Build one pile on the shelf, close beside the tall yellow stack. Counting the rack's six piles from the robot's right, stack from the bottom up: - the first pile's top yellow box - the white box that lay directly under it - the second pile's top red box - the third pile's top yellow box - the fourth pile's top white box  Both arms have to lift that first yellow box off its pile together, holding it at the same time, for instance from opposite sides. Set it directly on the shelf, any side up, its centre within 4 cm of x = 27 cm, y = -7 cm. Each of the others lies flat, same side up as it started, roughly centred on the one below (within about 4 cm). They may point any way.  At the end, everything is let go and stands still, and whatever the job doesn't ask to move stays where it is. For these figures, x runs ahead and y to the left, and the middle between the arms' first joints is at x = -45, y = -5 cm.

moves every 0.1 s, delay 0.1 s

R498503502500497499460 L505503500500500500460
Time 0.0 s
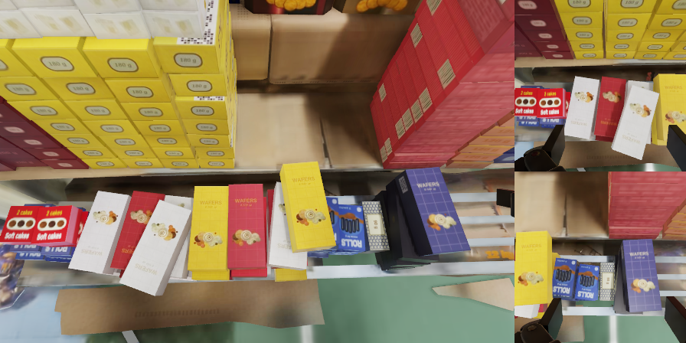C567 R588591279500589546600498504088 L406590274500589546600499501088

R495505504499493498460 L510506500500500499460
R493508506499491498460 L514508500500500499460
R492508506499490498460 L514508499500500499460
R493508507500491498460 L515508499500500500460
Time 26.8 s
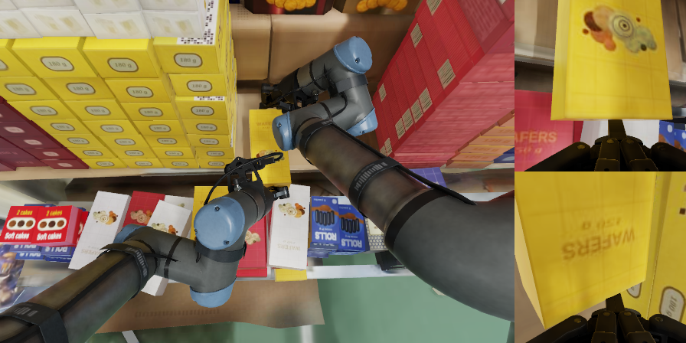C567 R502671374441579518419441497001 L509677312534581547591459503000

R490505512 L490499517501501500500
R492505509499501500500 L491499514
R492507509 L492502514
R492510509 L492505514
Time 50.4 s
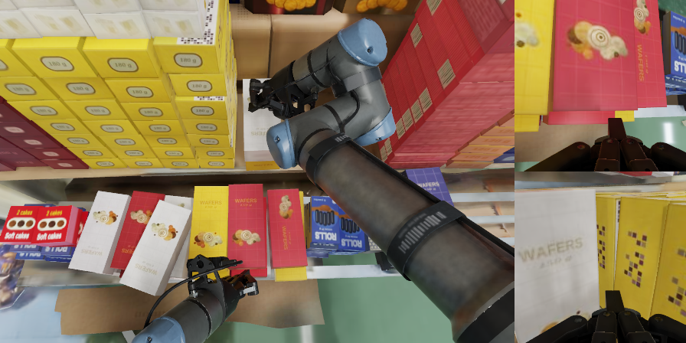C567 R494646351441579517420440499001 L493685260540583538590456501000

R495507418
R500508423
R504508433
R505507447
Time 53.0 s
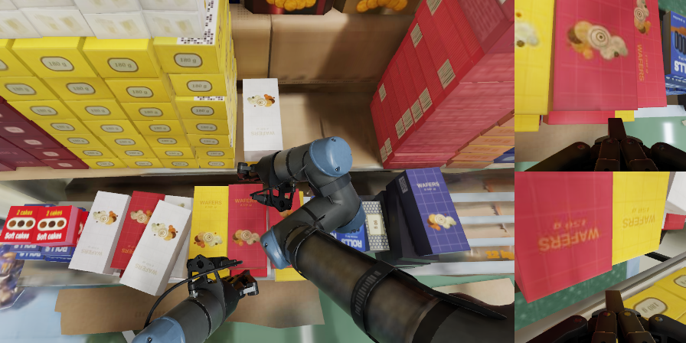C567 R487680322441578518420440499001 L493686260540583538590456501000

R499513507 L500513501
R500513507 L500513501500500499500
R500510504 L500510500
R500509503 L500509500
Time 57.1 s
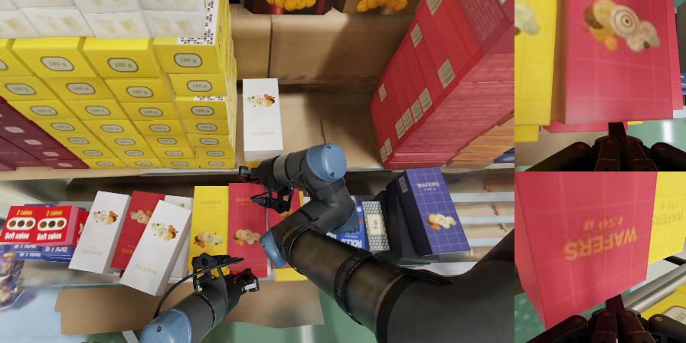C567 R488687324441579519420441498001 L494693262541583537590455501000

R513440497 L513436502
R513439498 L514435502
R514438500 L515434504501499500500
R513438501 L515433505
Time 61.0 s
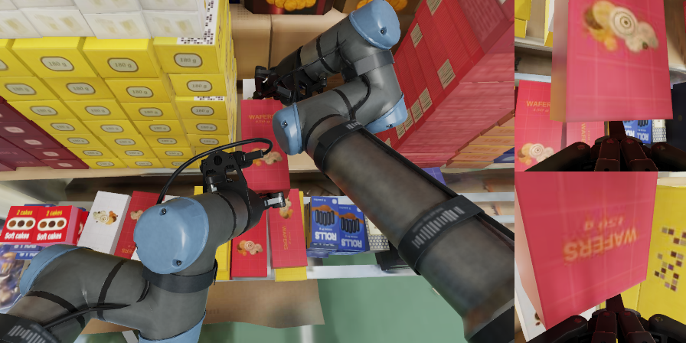C567 R498640359441578518420440498001 L504645297539583540590456502000

R499502515 L498497519
R498502516 L498497520
R498503515 L499498520
R498503515 L499498519502500500500
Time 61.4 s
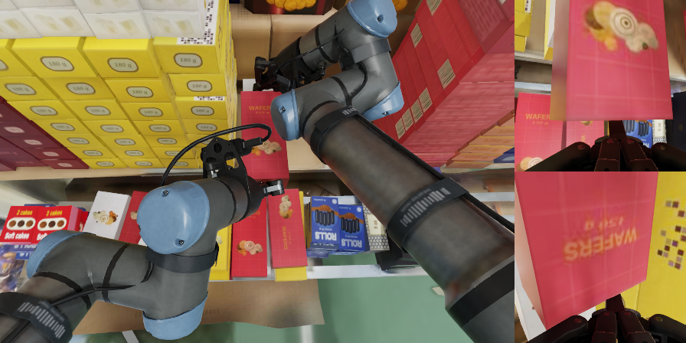C567 R498640365441578518420440498001 L504645303539582541590456502000

R499503509 L499498513
R499502510 L499497514
R499502511 L499497515
R499503516 L499497520
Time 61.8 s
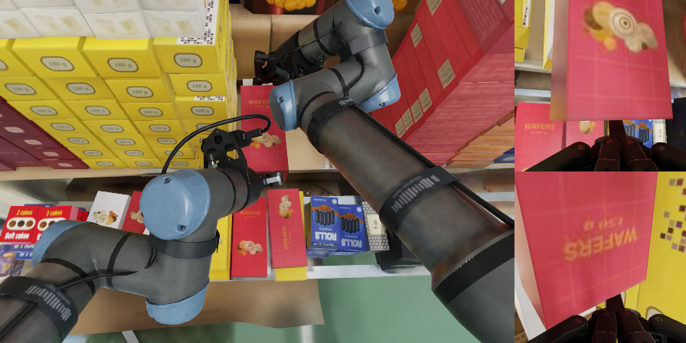C567 R498640369441578518420440498001 L504645307539582542590456502000

R499503515 L499498519501499500500
R499503515 L499498519
R498503515 L498498519
R498503513 L498498518
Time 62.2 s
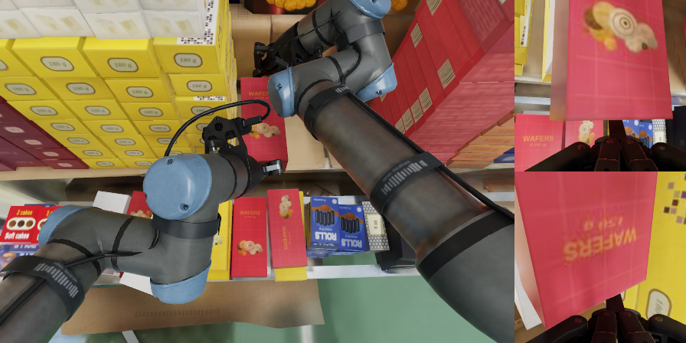C567 R497640375441578518420440498001 L504645313539582543590456502000

R499505513 L499500517502499500500
R499508512 L499502516
R499510514 L498504518
R499508510 L499502514
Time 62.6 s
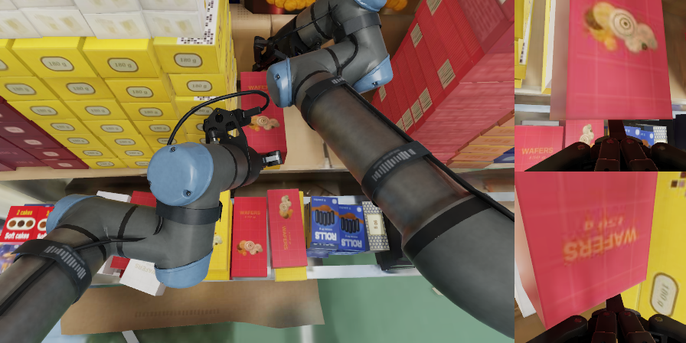C567 R497641380441578518420440498001 L503647319539581544590456502000

R499507505 L499502508
R499507500 L499502503
R499508499 L499504502
R499509499 L499506501
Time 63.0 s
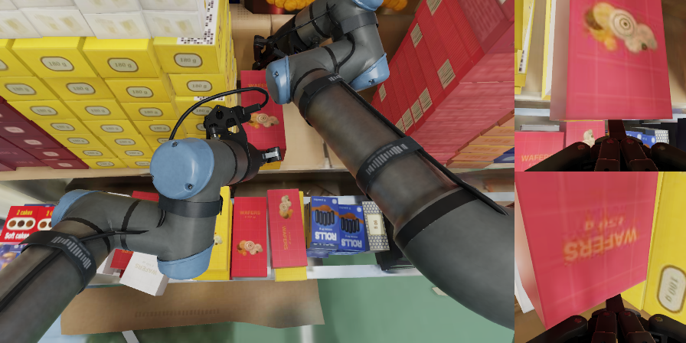C567 R497643383441578518420440498001 L503648321539581544590456502000

R499508500 L500504500
R499506501 L500502499
R499504502
R500503502 L500501498
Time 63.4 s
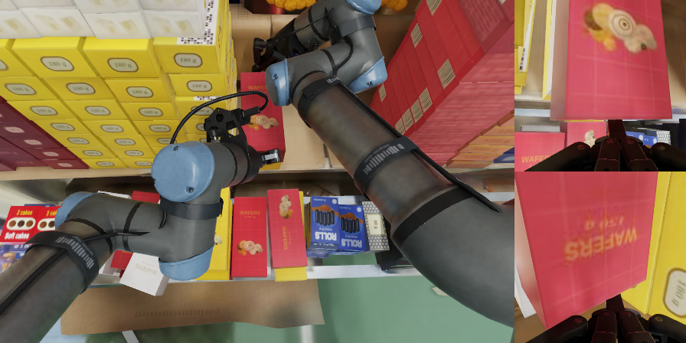C567 R497644383441578518420440498001 L503650321539581544590456502000

R502496501
R504490500
R506485500
R504486501
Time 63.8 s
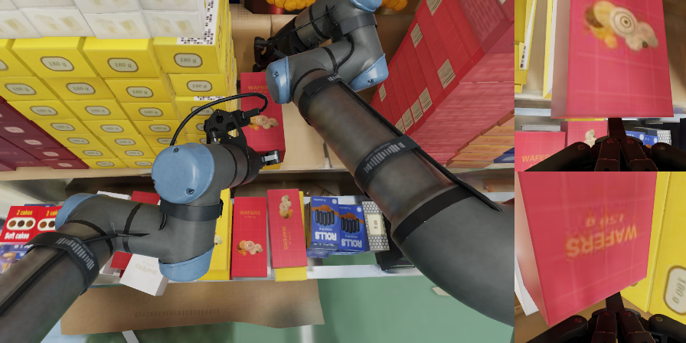C567 R498643383441579517420440498001 L503650320539581544590456502000

R504486501 L500499502
R503485500 L500499503502499500500
R503487500 L500500503
R502492500 L500501508504498500500
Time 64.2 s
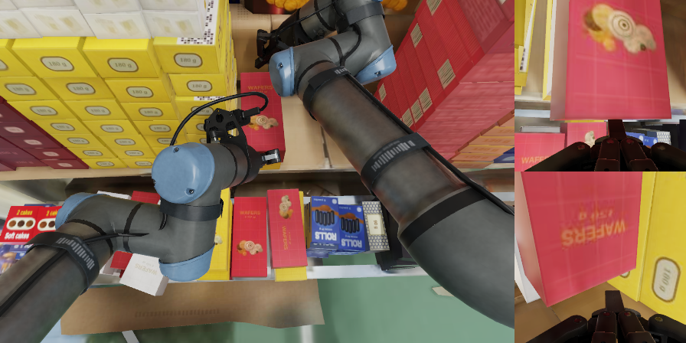C567 R499639383441579517420440498001 L503649321538580546590456502000

R501497500 L500502512504498500500
L500502517506497500500
L499501517507497501500
L499501518507497501500
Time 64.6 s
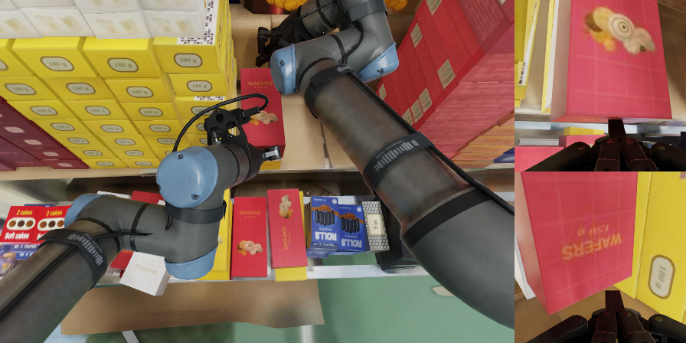C567 R499638383441579517420440498001 L503650325537577551590456502000

L500501517507497501500
R500495494 L500497505504498500500
R500491488 L501492493
R501479470 L501479470
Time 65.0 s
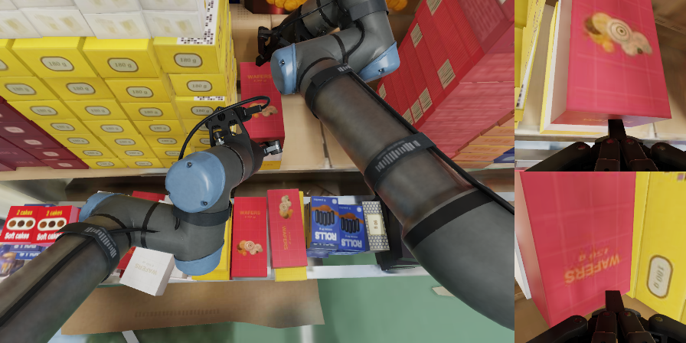C567 R500637382441579517420440498001 L503649329535574558590456502000

R501470458 L502469457
R501476466 L501475466
R500489486 L500489486
hold
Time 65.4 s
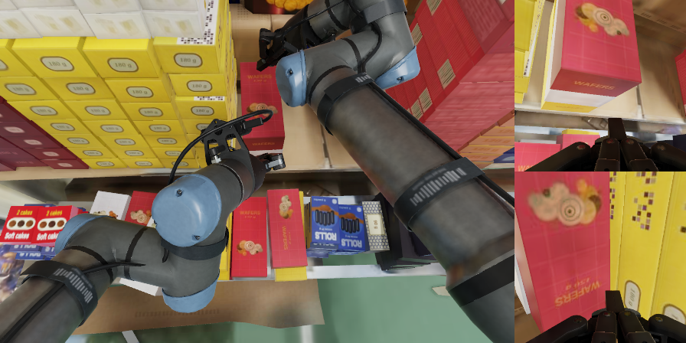C567 R500628371440578517420440498001 L503641318535574558590456501000

R499502501
R499502501
R499502501
R499503500
R499503500
R500502500
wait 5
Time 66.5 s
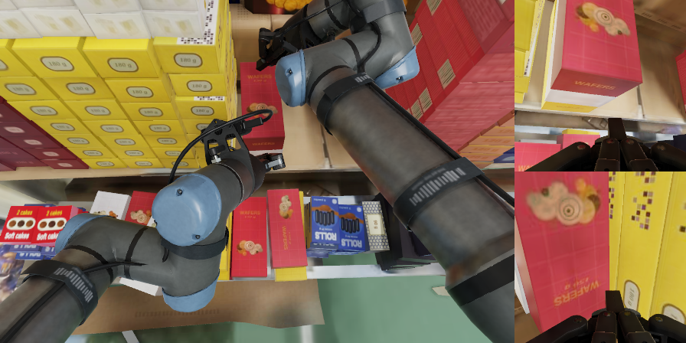C567 R500628371441578517420440498001 L503641318535574558590456502000

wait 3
L495505497499500501500
L480517488496501503500
L459535473491504505500
L442549457487506506500
L434559441484508506500
L436563427483508504500
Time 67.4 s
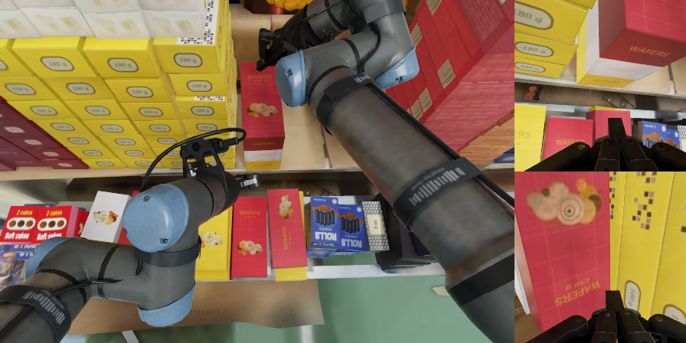C567 R500628371441579517420440498001 L488654307533582547593462502000

L445561416483509500500
L459556413484508496500
L473548416486507493500
L486539427489506492500
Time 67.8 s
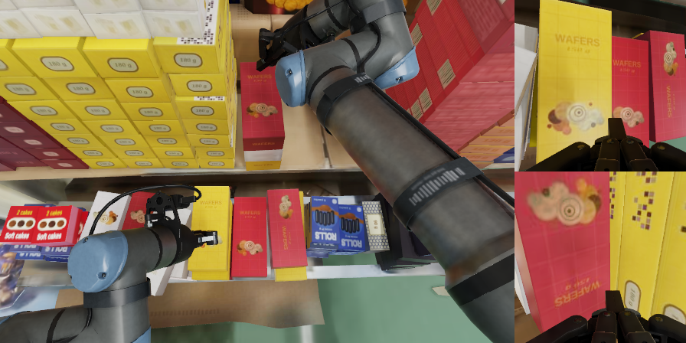C567 R500628371441579517420440498001 L469676278537590525593462500000

L495528443493504493500
L499517465496502495500
L500507484
L500502496
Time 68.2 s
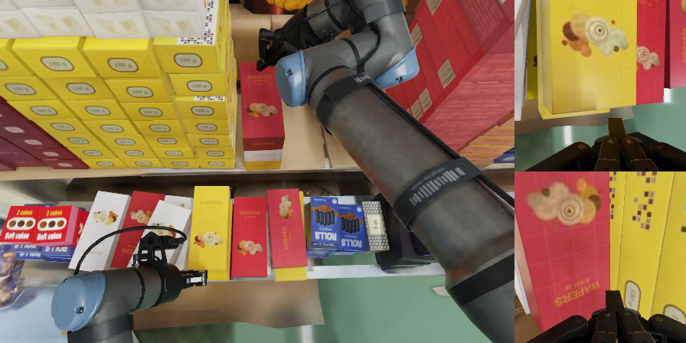C567 R500628371441579517420440498001 L467685260545588515589455499000

hold
hold
hold
hold
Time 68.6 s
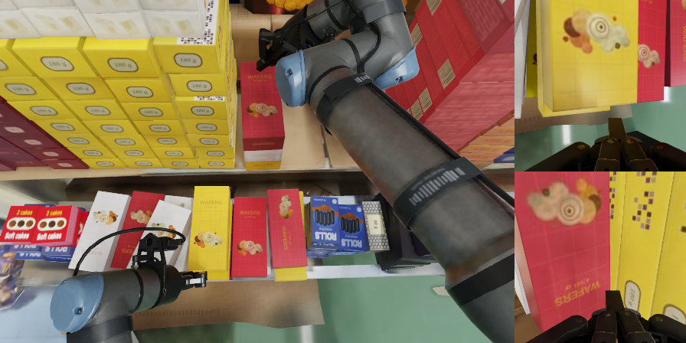C567 R500628371441579517420440498001 L467686259545588515589455500000

hold
R498500496
R494500484
R489500466
R485498449
R484500435501500501500
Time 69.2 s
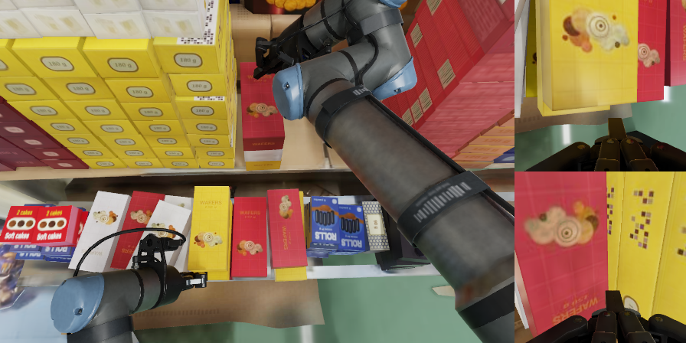C567 R498629363441579517420440498001 L467686259545588515589455500000

R486502425500500502500
R490504419
R495507419500500502500
R499509423
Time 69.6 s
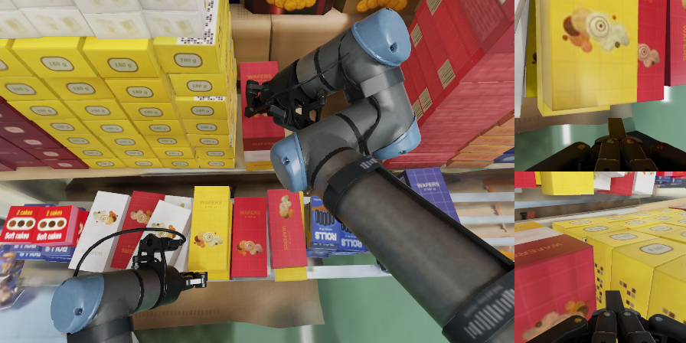C567 R493632337439578517421439498001 L467686259545588515589455500000

R502509432
R504507446500500502500
R503505466
R502501485
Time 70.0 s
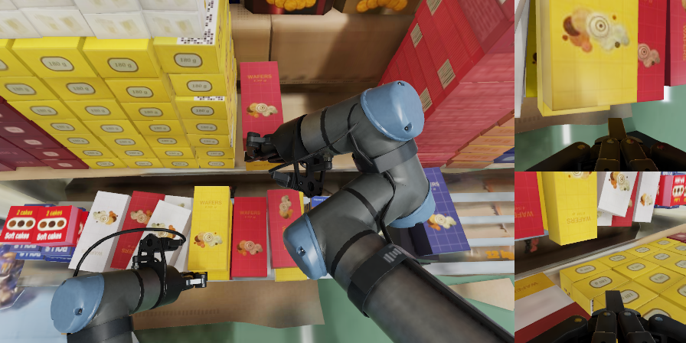C567 R494635314438577517422438499001 L467686259545588515589455500000

R499498496
R500498499
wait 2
R499497500
R499497500
R499498500
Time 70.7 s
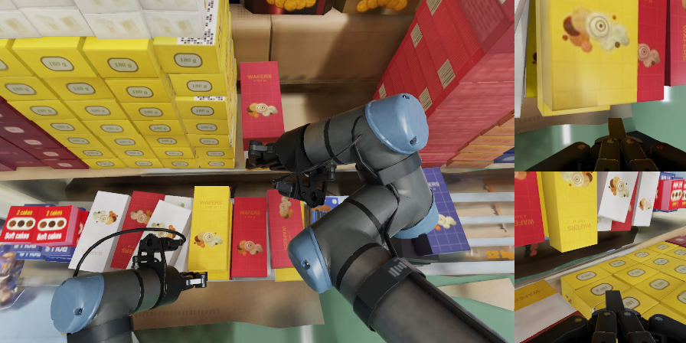C567 R494636312438576517422437499001 L467686259545588515589455500000

hold
R495504503
R483519510
R466541518500501500500
R452562523
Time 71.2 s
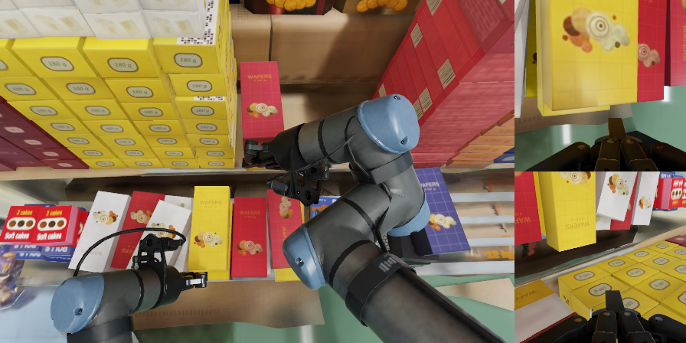C567 R490639314438576518423437498001 L467686259545588515589455500000

R445576522500502499500
R444583517
R449582510500502500500
R460570504
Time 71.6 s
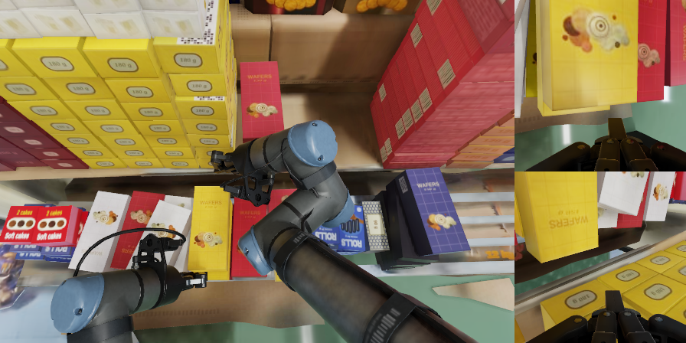C567 R471665321438576519422437500001 L467686259545588515589455500000

R475548501
R489523500
R498506500
hold
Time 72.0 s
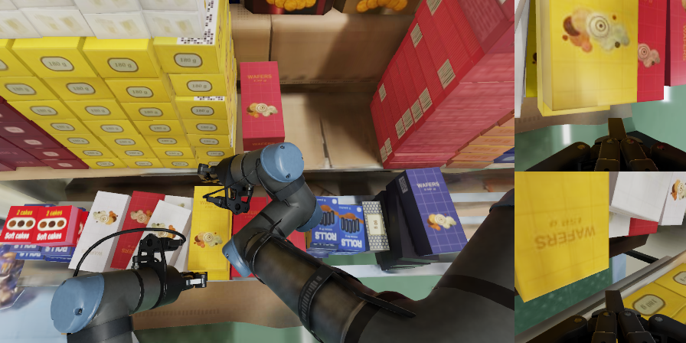C567 R463681322438576519422437501001 L467686259545588515589455500000

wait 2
R500505502 L500505500
R500510504 L500510500
R500514505 L500514500
R500513505 L500513501
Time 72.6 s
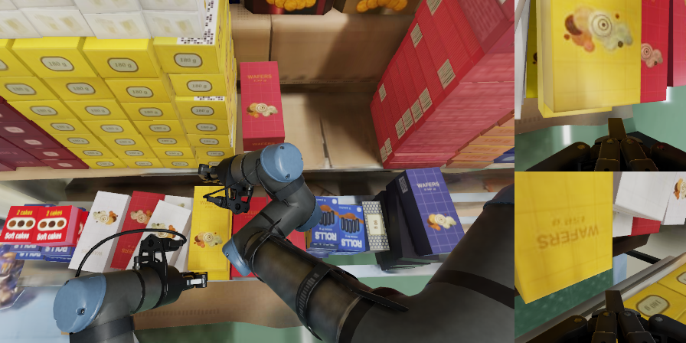C567 R463683323438576519422437501001 L467688259545588515589455499000

R500509504 L501509501501500500500
R500508502 L501508501
R500509501 L501508500
R500511500 L500510500
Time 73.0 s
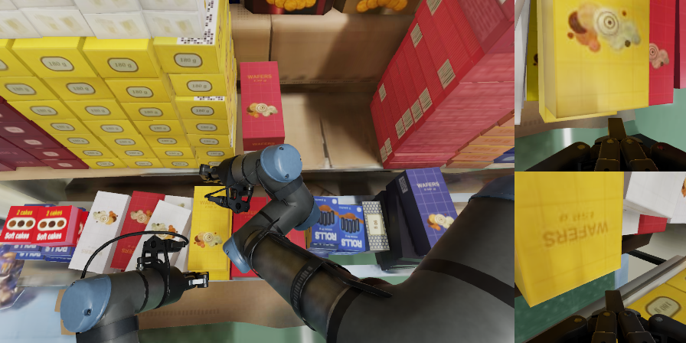C567 R463686324438576519422437501001 L467691260545588516589455499000

R500510500 L500509500
R500508501 L500508501
R500508501 L500507501
R500508501 L500507501
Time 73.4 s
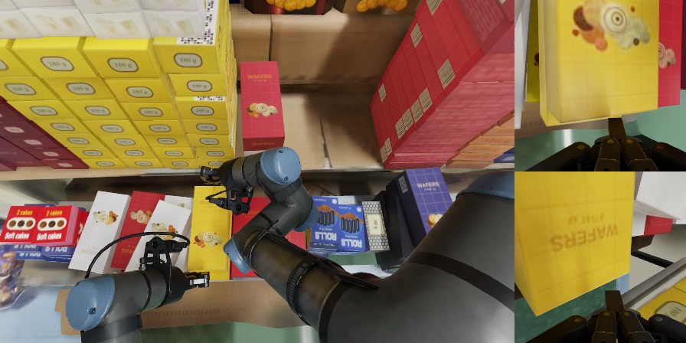C567 R463689324438576519422437501001 L467694260545588516589455499000

R500506500 L500505500
R500505500 L500504500
R500504500 L500504500
R500505500 L500505500
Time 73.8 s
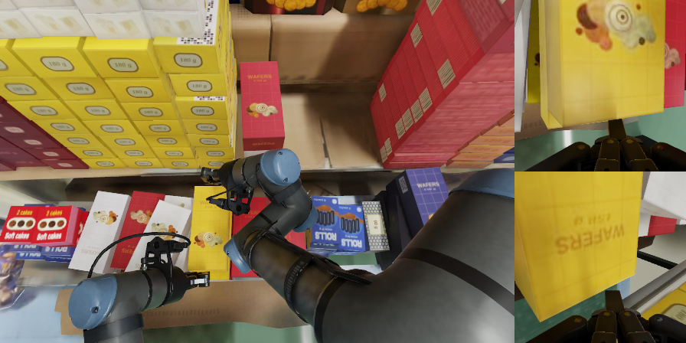C567 R463691324438576519422437501001 L467696260545588516589455499000

R500505500 L500504500
R500505500 L500504500
R500504500 L500503501
R500504500 L500503501
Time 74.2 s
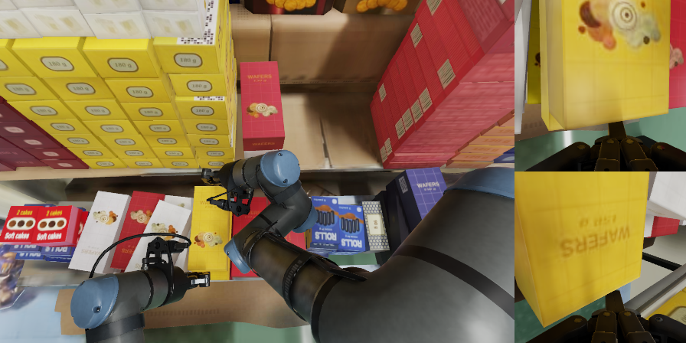C567 R463692324438576519422437501001 L467697260545588516589455499000

R500504501 L500503501
R500503501 L500502501
R500502500 L500501501
L501500502
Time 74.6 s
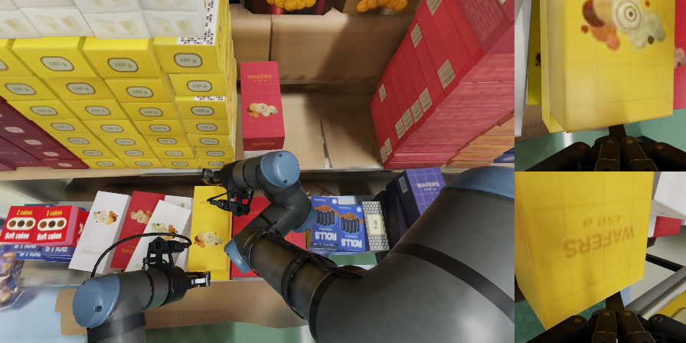C567 R463693324438576519422437501001 L467698260545588516589455499000

R500501499 L501499503
L500499503
R500500498 L500499503
R500499498 L500499503
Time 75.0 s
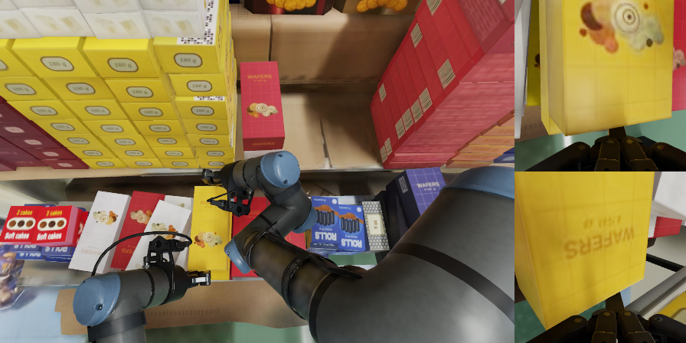C567 R463693324438576519422437501001 L467698261545588516589455499000

R500499498 L500499503
R499498497 L499498504
R499499497 L499498504
R499499497 L499498504
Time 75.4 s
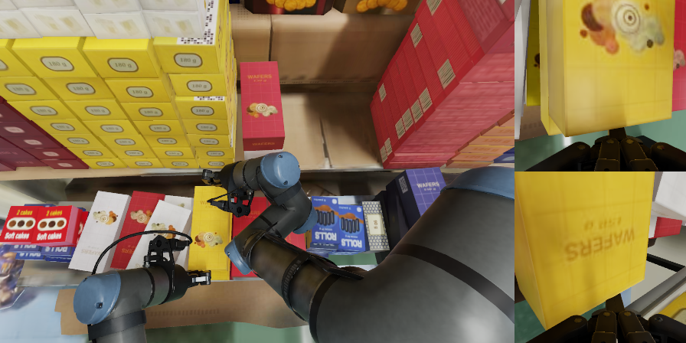C567 R463693324438576520422437501001 L467698261545588515589455499000

R499500498 L499499504
R499500498 L499499504
R499500498 L499498504
R499500498 L499498504
R499500498 L499498504
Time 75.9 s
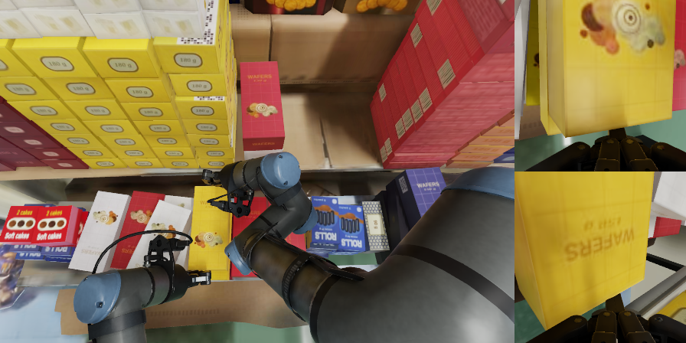C567 R463693324438576520422437501001 L467698261545588515589455499000

R499500498 L499499504
R499500498 L499499504
R501489497 L501488502
R503479496 L503477501
R512461496 L513459501502499500500
R521452498 L522451503503498500500
R528443499500499500500 L530442504505497500500
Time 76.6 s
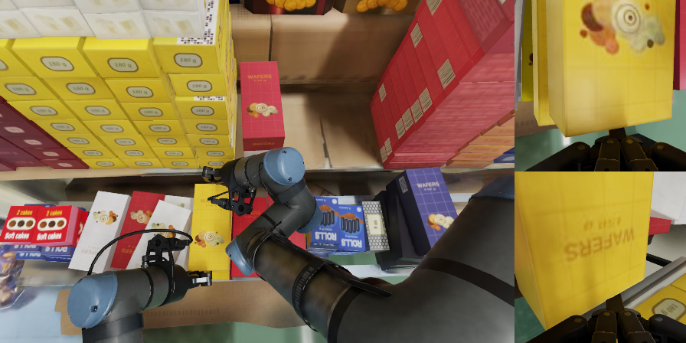C567 R466684323438576520422437501001 L470689260545588516589454500000

R530443499 L531442504505497500500
R531443499 L532441503506497500500
R532443499500499500500 L533441503505497500500
R531443500 L533441503505497500500
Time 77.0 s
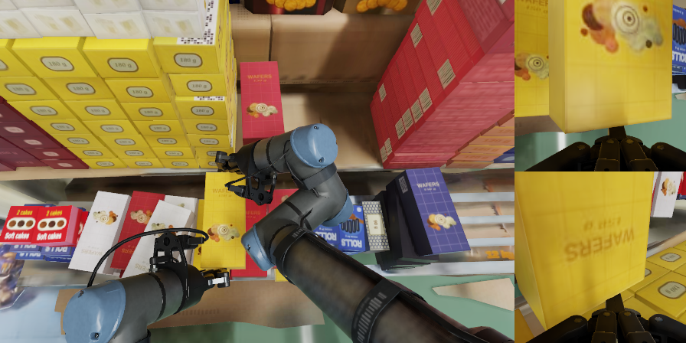C567 R477664323438576520422437500001 L481669260544587522589454500000

R531443500 L533441503505497500500
R530443502500498500500 L533441505505497500500
R531442503 L533442506505497500500
R528445514 L530445517504497500500
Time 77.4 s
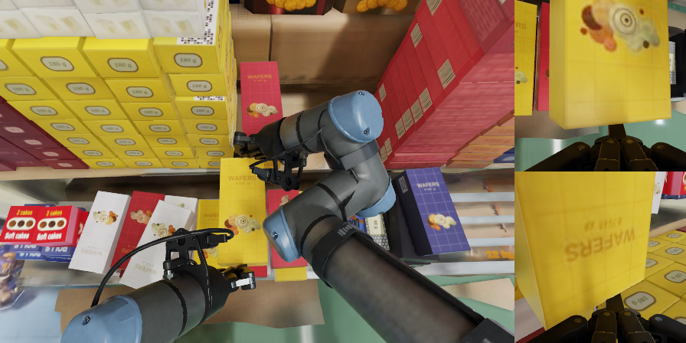C567 R488644323438577519422438499001 L493649261543585529589454501000

R526447523 L527447526504497500500
R519459527 L521458529503498500500
R516466523 L517467525503498501500
R508483512 L508484514
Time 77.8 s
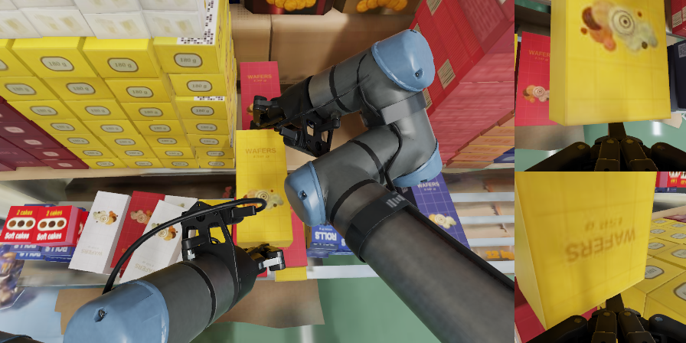C567 R497627331438577518422437498001 L503631269543584534589454502000

R504493506 L503492507
hold
hold
hold
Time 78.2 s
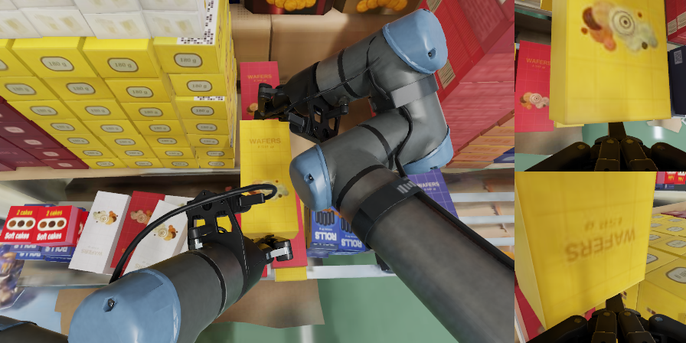C567 R498624333438576518422437498001 L504628271542584535589455502000

hold
R499500505 L500499507
R499500510 L500499513
R499500515 L500499518
R500500510 L499499514
R499500510 L499499514502500499500
R499501511 L499499515
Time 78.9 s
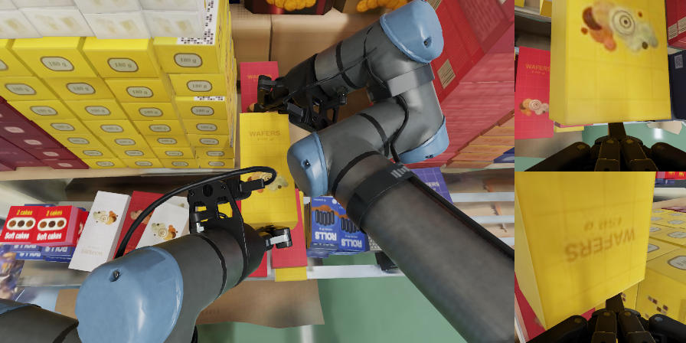C567 R498624338438576519422437498001 L504629276542584535589455502000

R499501516 L499499519
R499502516 L499499519501499501500
R499501516 L499498519
R499501515 L499498519502499500500
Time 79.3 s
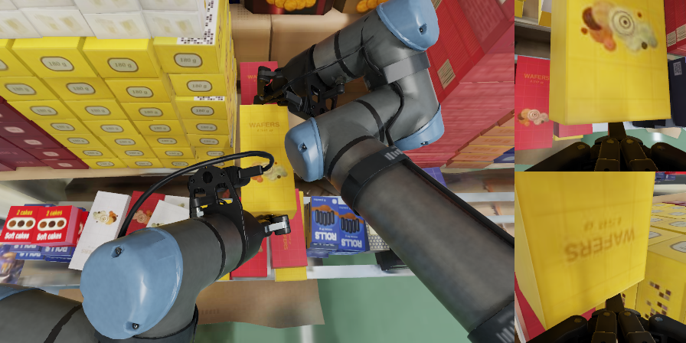C567 R498624343438576519422437498001 L504629281542583536589455502000

R499501512 L499498515
R499501512 L499499515
R499501513 L499498516
R500500516 L499499519501499500500
